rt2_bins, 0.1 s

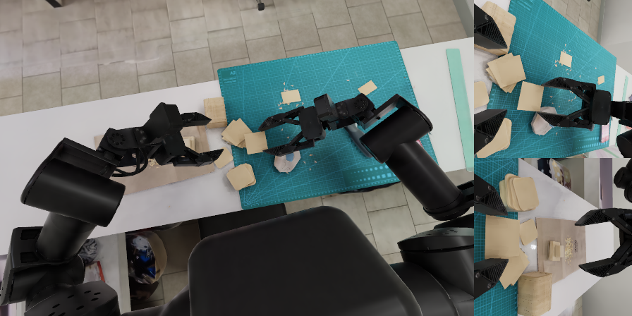R 316 -83 67, -2 87 -49, 100 2 -1, 58. L 331 49 128, 17 -73 -66, -98 -22 -1, 79. Camera 159 20 719, 18 -3 -98, -17 -99 0

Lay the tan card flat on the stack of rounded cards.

0 128 127 127 127 128 128 121 124 113 121 130 129 119 59
